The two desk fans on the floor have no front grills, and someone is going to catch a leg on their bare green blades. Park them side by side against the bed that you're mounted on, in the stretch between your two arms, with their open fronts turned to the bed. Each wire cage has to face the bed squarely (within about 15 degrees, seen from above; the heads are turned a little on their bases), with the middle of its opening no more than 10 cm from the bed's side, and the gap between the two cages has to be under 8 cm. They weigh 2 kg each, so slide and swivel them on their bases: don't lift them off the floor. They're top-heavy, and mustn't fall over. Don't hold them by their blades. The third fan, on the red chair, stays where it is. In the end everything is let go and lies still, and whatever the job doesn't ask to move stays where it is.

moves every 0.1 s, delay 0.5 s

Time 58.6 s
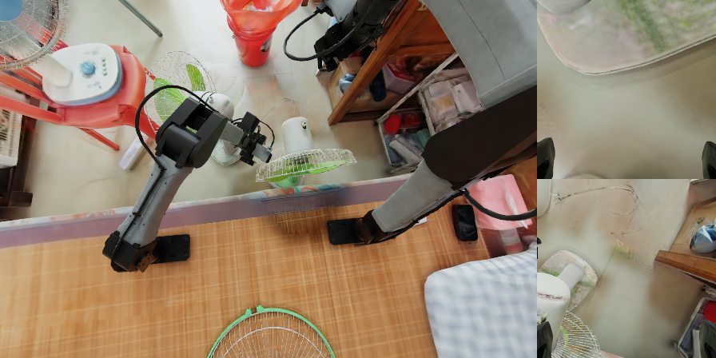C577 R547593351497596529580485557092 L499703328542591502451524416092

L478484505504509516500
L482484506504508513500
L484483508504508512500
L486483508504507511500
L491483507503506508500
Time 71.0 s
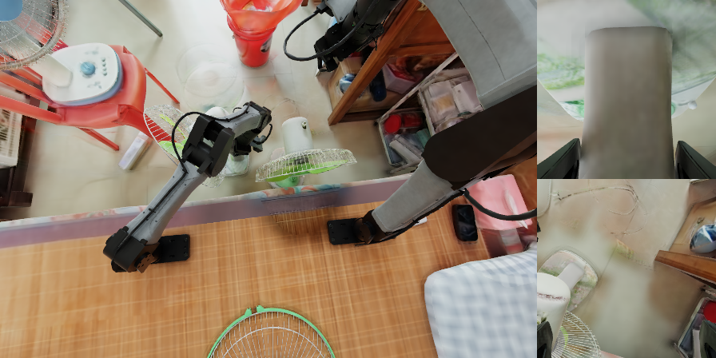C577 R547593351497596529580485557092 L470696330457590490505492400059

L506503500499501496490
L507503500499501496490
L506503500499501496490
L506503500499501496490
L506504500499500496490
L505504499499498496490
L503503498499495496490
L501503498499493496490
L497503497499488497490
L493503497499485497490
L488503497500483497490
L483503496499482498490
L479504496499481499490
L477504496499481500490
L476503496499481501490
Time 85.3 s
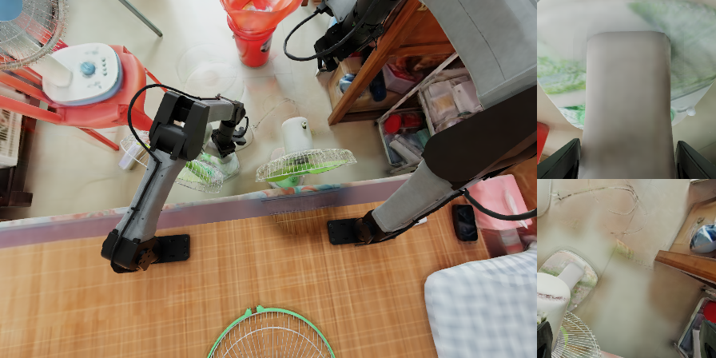C577 R547593351497596529580485557092 L452696326471593478545493411059

L503499492499475498490
L504499492499475497490
L506499492499475497490
L508499494500480497490
L510499494500481497490
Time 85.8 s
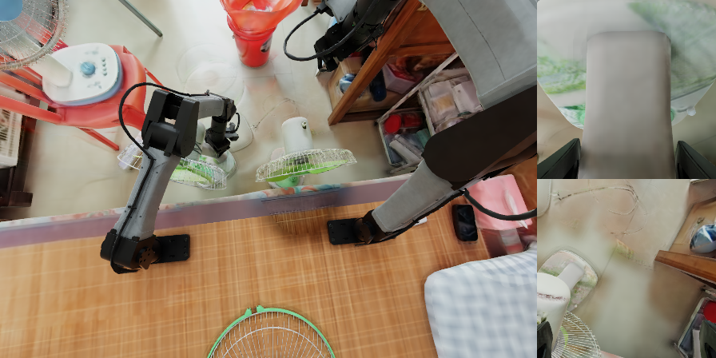C577 R547593351497596529580485557092 L446696325476593471563493423059

L511499495501481497490
L512500495501482497490
L512500496501483496490
L514501498502485496490
L516501499502487496490
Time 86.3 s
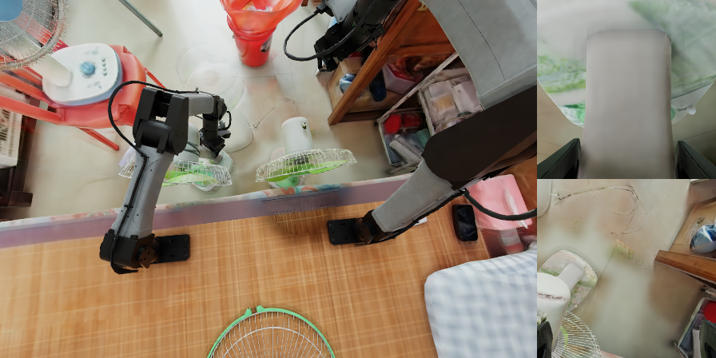C577 R547593351497596529580485557092 L441696323482592465579493439059

L517501500503489496490
L518501501503491496490
L518501502503492496490
L518501503503492495490
L518501503503493495490
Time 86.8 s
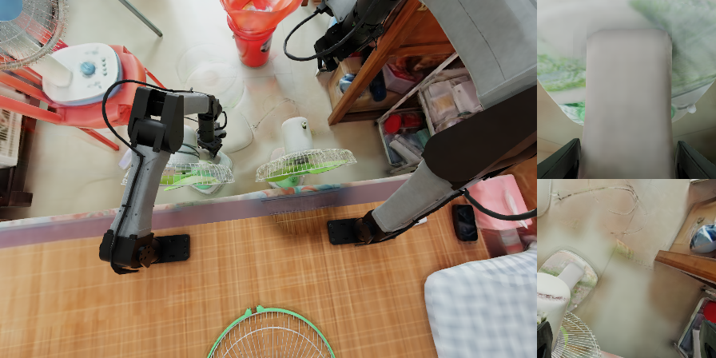C577 R547593351497596529580485557092 L439696321485591462586493449059

L518501503503493495490
L517501504503494495490
L517502505503496495490
L516502506503497495490
L515502506503498495490
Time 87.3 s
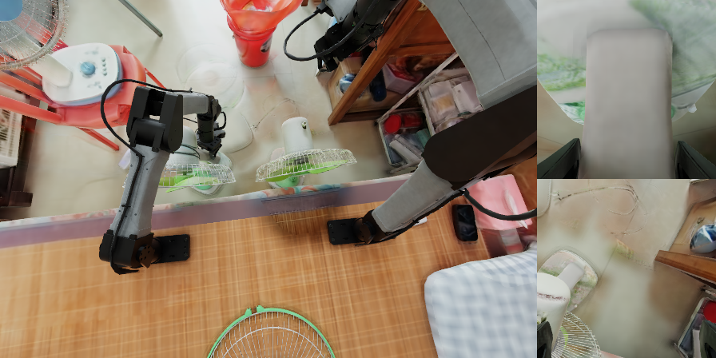C577 R547593351497596529580485557092 L439696320485591462587493451059

L512502506503498495490
L508501506502499496490
L504500506502499497490
L502500506
L502500506
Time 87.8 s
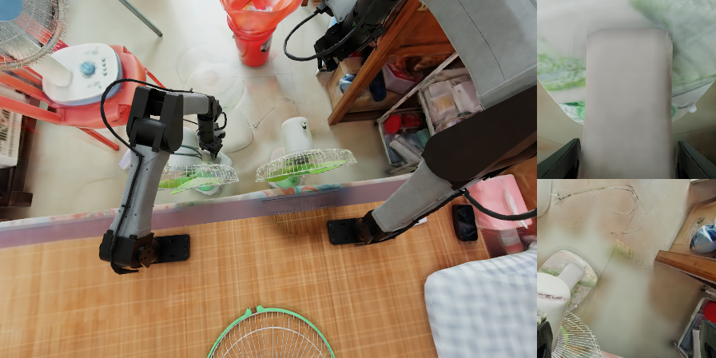C577 R547593351497596529580485557092 L440696319487591461589494455059

L502500506
L502500506
L502500505
L502500505
L501500505
L501500504
L500500504
L500500503
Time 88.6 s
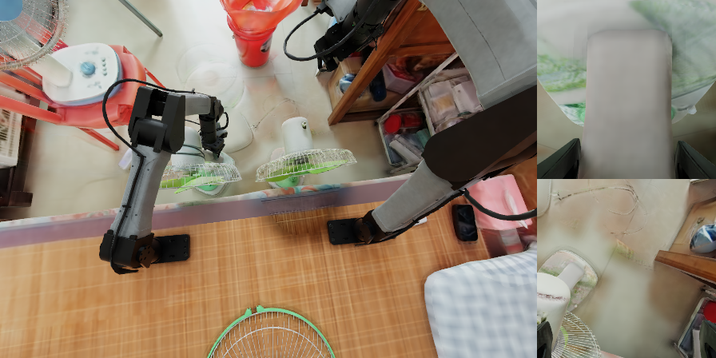C577 R547593351497596529580485557092 L442696319489592462590493456059

L500500502
hold
hold
hold
L499500500500502499534
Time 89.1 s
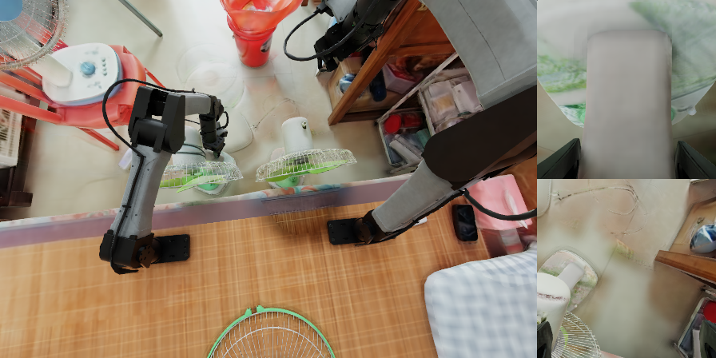C577 R547593351497596529580485557092 L443696320490592463590493458059

L499500500500502499534
L499500500500502500530
L491500492497502505500
L489500489496501506500
L488500489496501506500
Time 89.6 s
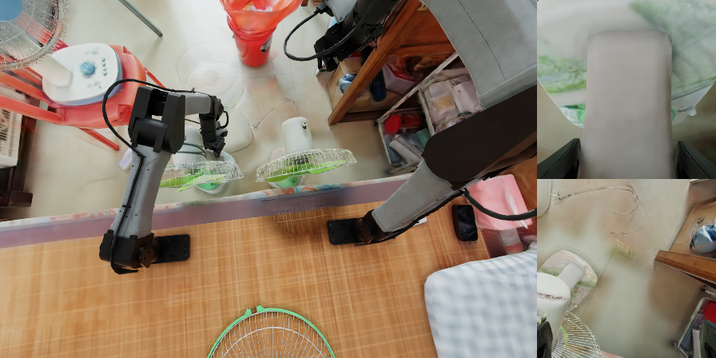C577 R547593351497596529580485557092 L443696320491593463590492458061

L490500489496501506500
L492496497498501506500
L496492506501500505500
L503483520506501502500
L509475531510501501500
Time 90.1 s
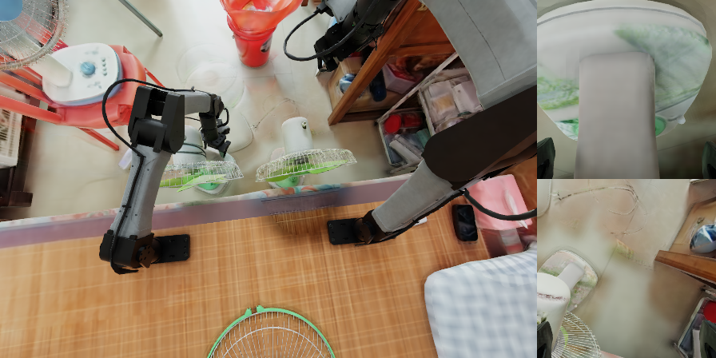C577 R547593351497596529580485557092 L446696323496594466589488457092

L516460538514502499500
L522447542516502497500
L525437536516502496500
L524434529516502495500
L521434520515502495500
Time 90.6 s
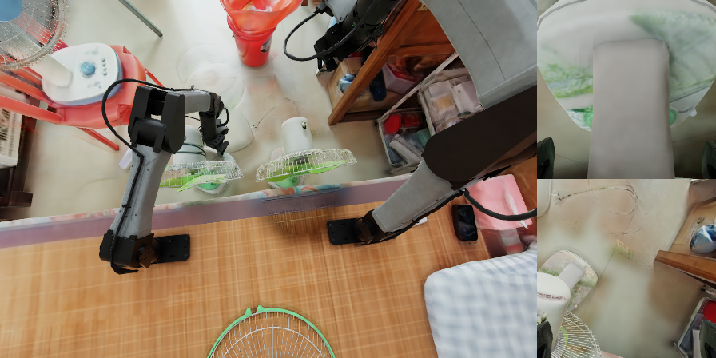C577 R547593351497596529580485557092 L444694324490594466589493455092

L519437514515502495500
L518441518516502496500
L518442524517503497500
L513462522513502498500
L508481515508501499500
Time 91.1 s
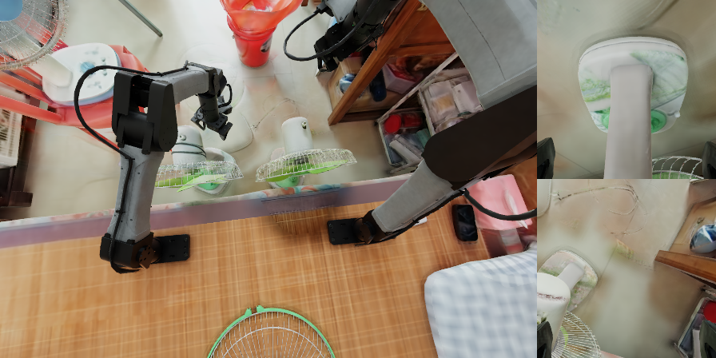C577 R547593351497596529580485557092 L451672337493599485587498450092

L504495510505500499500
L503499507503500499500
L504499507503500499500
L504499507503500499500
L503499507503500499500
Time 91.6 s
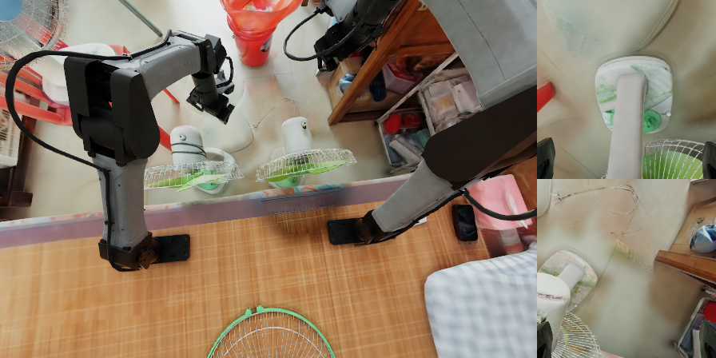C577 R547593351497596529580485557092 L456650342496600501585504447092

L503499507503500499500
L503499505
L502500503
hold
hold
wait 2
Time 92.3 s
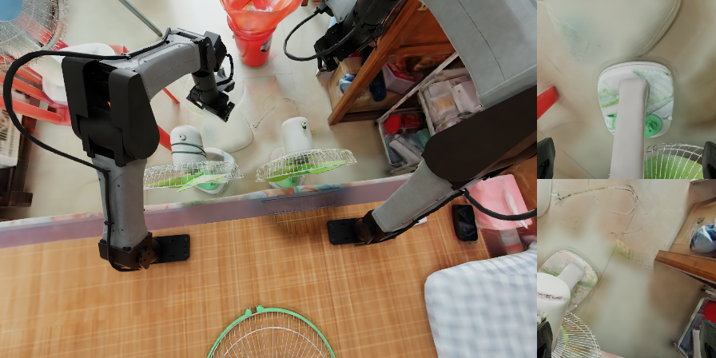C577 R547593351497596529580485557092 L456649343496600504585505447092

hold
hold
hold
hold
hold
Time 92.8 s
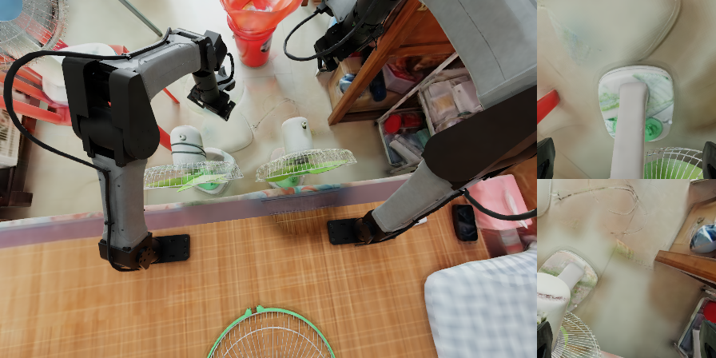C577 R547593351497596529580485557092 L457649344497600505584505447092

hold
hold
hold
hold
hold
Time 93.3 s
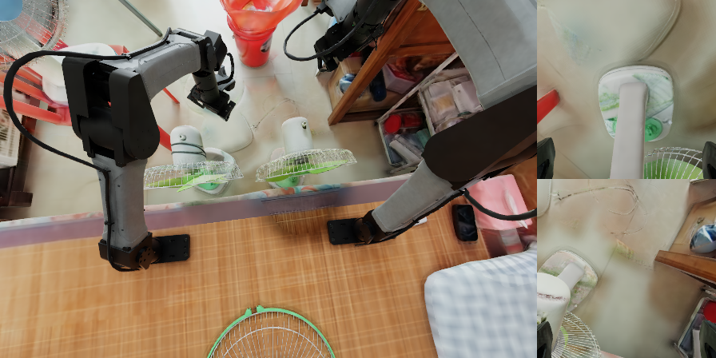C577 R547593351497596529580485557092 L457649344497600505585505447092

done
